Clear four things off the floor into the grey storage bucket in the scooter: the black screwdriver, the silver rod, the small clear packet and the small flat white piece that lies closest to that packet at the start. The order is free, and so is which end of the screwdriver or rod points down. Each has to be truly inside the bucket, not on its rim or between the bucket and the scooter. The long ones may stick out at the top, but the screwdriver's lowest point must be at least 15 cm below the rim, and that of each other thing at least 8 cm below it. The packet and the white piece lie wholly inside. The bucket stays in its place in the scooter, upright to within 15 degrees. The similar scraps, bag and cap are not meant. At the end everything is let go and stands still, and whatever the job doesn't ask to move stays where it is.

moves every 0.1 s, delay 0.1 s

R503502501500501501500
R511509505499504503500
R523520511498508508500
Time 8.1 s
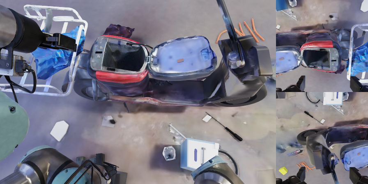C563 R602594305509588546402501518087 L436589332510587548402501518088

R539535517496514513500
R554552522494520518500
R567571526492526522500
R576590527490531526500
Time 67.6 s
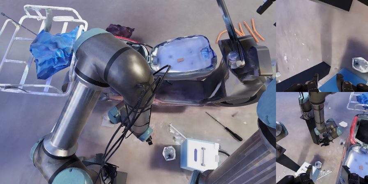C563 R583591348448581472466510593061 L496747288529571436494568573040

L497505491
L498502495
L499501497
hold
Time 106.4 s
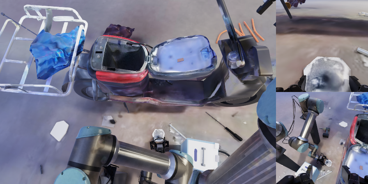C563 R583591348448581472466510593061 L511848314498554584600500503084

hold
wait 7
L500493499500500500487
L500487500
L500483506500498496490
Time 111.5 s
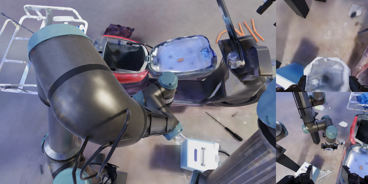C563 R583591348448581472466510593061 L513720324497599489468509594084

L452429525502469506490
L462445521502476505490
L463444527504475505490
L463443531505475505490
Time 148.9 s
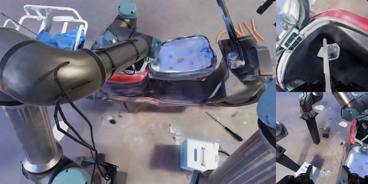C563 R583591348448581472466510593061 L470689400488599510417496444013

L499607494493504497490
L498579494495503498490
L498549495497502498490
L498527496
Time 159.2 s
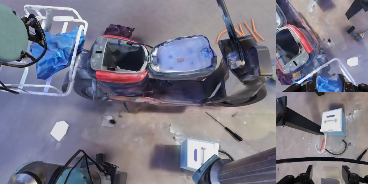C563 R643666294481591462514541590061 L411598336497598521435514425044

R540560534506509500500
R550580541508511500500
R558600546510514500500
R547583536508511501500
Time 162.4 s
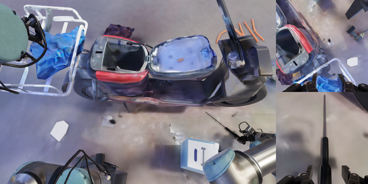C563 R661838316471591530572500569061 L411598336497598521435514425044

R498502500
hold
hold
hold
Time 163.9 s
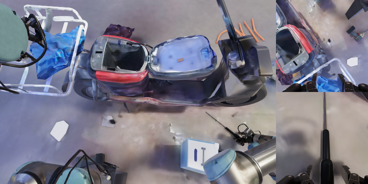C563 R662846315471591531573501568061 L411598336497598521435514425044

hold
R500500499500500499460
R500499499500500500460
R500499500500500500460
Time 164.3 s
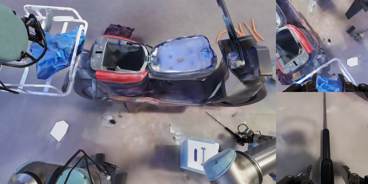C563 R662846314471591531573500568061 L411598336497598521435514425044

hold
R500499500500500500462
R500499500500500500477
R501499500500500500480
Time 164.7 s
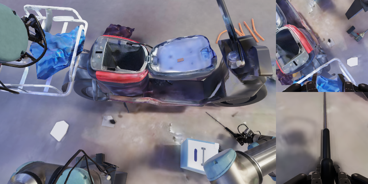C563 R662846314471591531573500568028 L411598336497598521435514425044

R501499501500500500480
R502499501500500500480
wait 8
R499494500
R500488500
R501478492498498499490
R501470483496497499490
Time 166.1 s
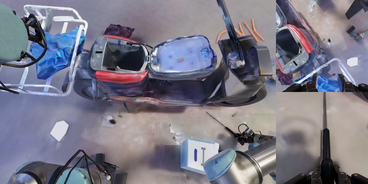C563 R662845314471591531573501568028 L411598336497598521435514425044

R497456476494494498490
R492445471492493498490
R482432475491491498490
R474423479490490498490
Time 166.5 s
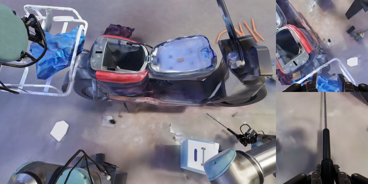C563 R662835310471592525570503571028 L411598336497598521435514425044

R465417487491489498490
R470435492493492498490
R467434496493492498490
R463433501494492498490
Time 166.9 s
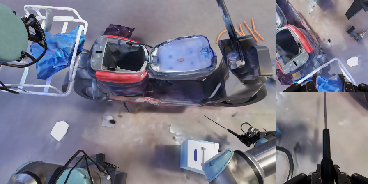C563 R655817306471594516565507576028 L411598336497598521435514425044

R458427504494491497490
R453421507494491497490
R462439506495493498490
R460438507496493498490
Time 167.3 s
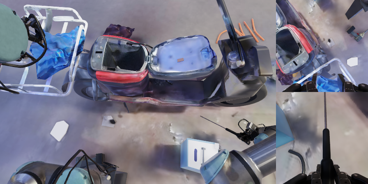C563 R646801307472596510559509580028 L411598336497598521435514425044

R457437508496493497490
R452431510496492497490
R446426511496492496490
R457443509497494497490
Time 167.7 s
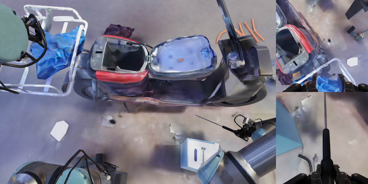C563 R636785308474596505555511583028 L411598336497598521435514425044

R455442509497493497490
R452441509497493496490
R446436510497492496490
R440431510497492495490
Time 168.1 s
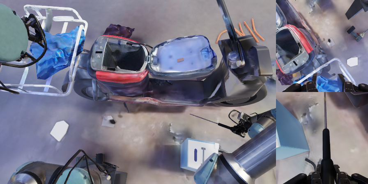C563 R625771311477597501550511586028 L411598336497598521435514425044

R452447507498493496490
R450446506498493496490
R447445506499493496490
R441440507499492495490
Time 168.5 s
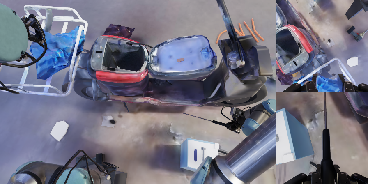C563 R613756313481598498545511589028 L411598336497598521435514425044

R436435507499491495490
R449450505500493496490
R447449505500492495490
R445448505500492495490
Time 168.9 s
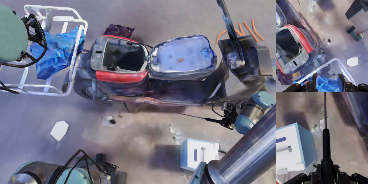C563 R599742314485599496539509591028 L411598336497598521435514425044

R439442507501491494490
R434437509501489494490
R448451506501492495490
R447450507501491495490
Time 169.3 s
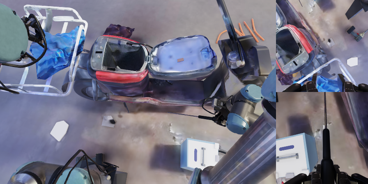C563 R585729316490599496533507594028 L411598336497598521435514425044

R446448509502491495490
R442442513502490494490
R439436517503489494490
R453449514503491495490
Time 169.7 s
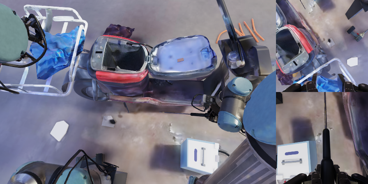C563 R572716318494600497526504596028 L411598336497598521435514425044

R452446517503491495490
R453443520504491495490
R449437524504490494490
R447431528504490494490
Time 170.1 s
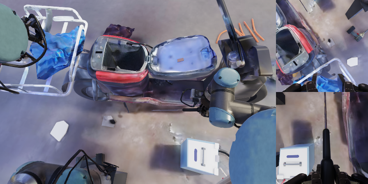C563 R560703322499600500518501598028 L411598336497598521435514425044

R459445522503492496490
R459443523504492496490
R460440525504492496490
R457433529504491495490
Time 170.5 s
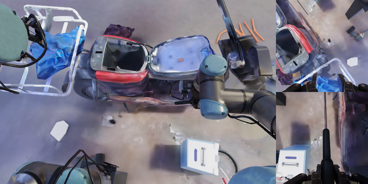C563 R549688328502600503511497599028 L411598336497598521435514425044

R455427532504491495490
R465442525503493496490
R465440526503493496490
R465438528504493496490
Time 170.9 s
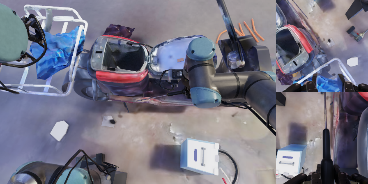C563 R539673334506600506504493600028 L411598336497598521435514425044

R462432532504492495490
R460426536504492495490
R469442528503494496490
R468440529503494496490
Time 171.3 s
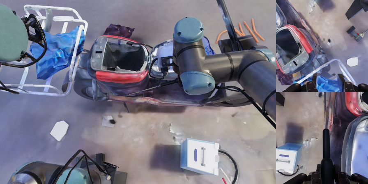C563 R530657341509599510497490599028 L411598336497598521435514425044

R468439531503494495490
R466433536503493494490
R464428542504492494490
R472444533503494495490
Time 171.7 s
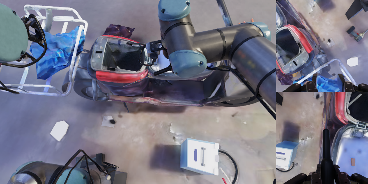C563 R522642349512598514492487599028 L411598336497598521435514425044

R471443535503494495490
R471443539503494494490
R469439546503493493490
R469440551503493492490
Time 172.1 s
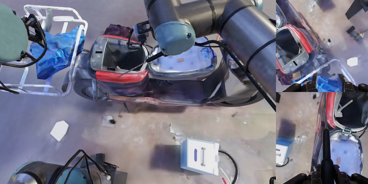C563 R515627358515597517486485598028 L411598336497598521435514425044

R470443554503493492490
R474452551502494493490
R477460547502494493490
R484473535501496495490
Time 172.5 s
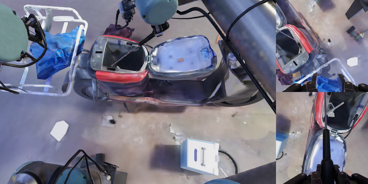C563 R507613370520596521479483596028 L411598336497598521435514425044

R489483524501497496490
R493491515500498498490
R496496509
R498498506
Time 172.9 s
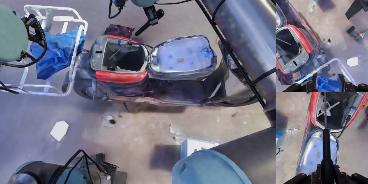C563 R504608376523595523476483596028 L411598336497598521435514425044

R498499505
R499499505500499499490
R499500504
R499500504
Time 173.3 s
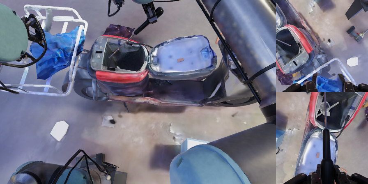C563 R503607378523595523476483595028 L411598336497598521435514425044

R499500504
R499501503
R499501502
R499501501
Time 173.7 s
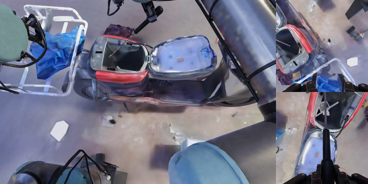C563 R503606378523594523475483595028 L411598336497598521435514425044

hold
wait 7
R498509505500500499490
R490533517499501497490
R480569534498501494490
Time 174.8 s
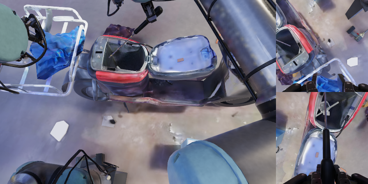C563 R503607379524594523475483595028 L411598336497598521435514425044

R467611548496502491490
R471599542497502493490
R464629545496502491490
R473599532497501493490
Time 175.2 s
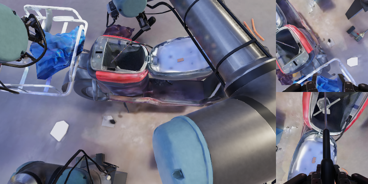C563 R497628388530593520475487596028 L411598336497598521435514425044

R467628532497501491490
R475599522498501493490
R471625521498501491490
R478596514498501493490
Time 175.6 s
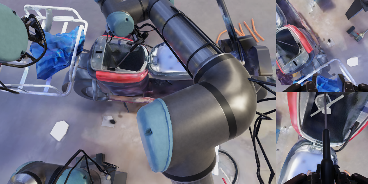C563 R489655395536592518475491596028 L411598336497598521435514425044

R476614511498501492490
R477616506498500491490
R481603503499500492490
R486576501499500494490
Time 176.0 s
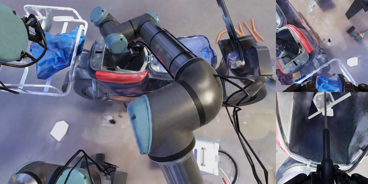C563 R483681398542589516475494597028 L411598336497598521435514425044

R492548500500500497490
R495525500
R498512500
R499506500
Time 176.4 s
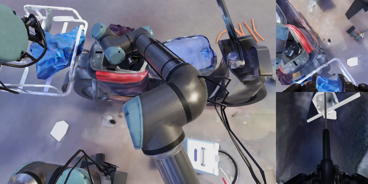C563 R481695398546588516475496597028 L411598336497598521435514425044

R500503500
hold
hold
hold
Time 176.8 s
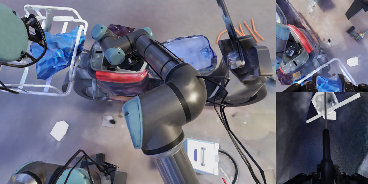C563 R481697398545588516475495597028 L411598336497598521435514425044

hold
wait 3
R500499500500500500516
R500499500500500500516
R500499500500500500516
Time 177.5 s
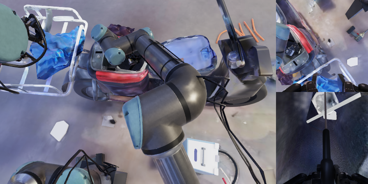C563 R481697398546588516475495597028 L411598336497598521435514425044

R500499500500500500516
R500499500500500500510
hold
hold
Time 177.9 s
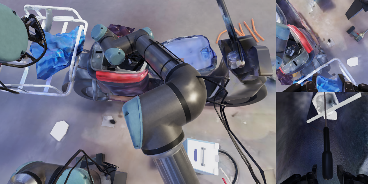C563 R481697398546588516475496597044 L411598336497598521435514425044

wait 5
R500494501
R501489502
R502477503
R504467503501501501500
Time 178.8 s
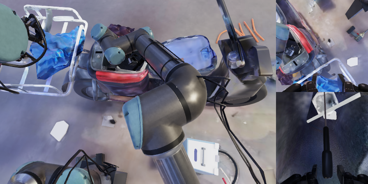C563 R481696398546588516475496597044 L411598336497598521435514425044

R507452505
R509440506501502502500
R511429508502503503500
R513420510502503504500
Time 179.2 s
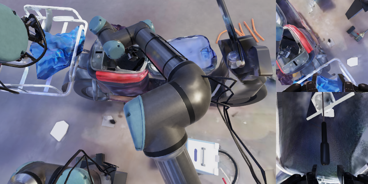C563 R482685399545588516476495597044 L411598336497598521435514425044

R515415512503504505500
R517412513504504506500
R513432510504503505500
R514436510504504506500
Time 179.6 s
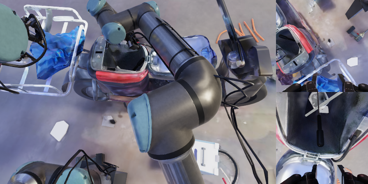C563 R485666402542589517479492597044 L411598336497598521435514425044

R514439510504504507500
R513443510504504507500
R513445509504504508500
R511456507504503507500
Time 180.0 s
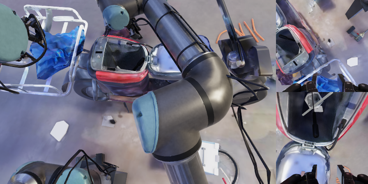C563 R488651405538591519482487598044 L411598336497598521435514425044

R509465506503503506500
R506477504502502504500
R503486503501501503500
R502493501
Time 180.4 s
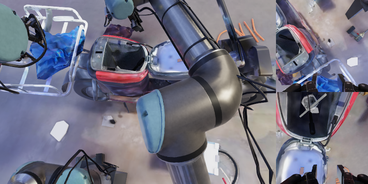C563 R490642406534592520485484598044 L411598336497598521435514425044

R501497501
hold
hold
hold
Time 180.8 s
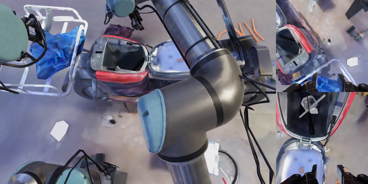C563 R490640407532592520486484598044 L411598336497598521435514425044

hold
hold
hold
hold
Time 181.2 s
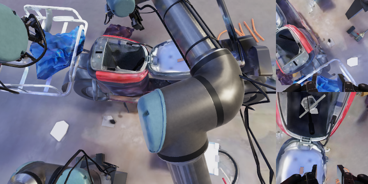C563 R491640407532592520486484598044 L411598336497598521435514425044

hold
hold
hold
hold
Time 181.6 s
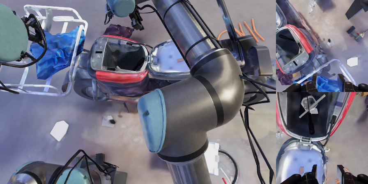C563 R491640407532592520486484598044 L411598336497598521435514425044

hold
hold
hold
hold
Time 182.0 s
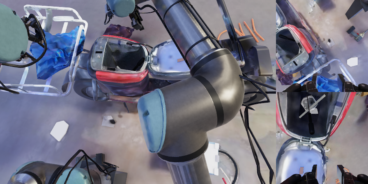C563 R491640407532592520486484598044 L411598336497598521435514425044

done
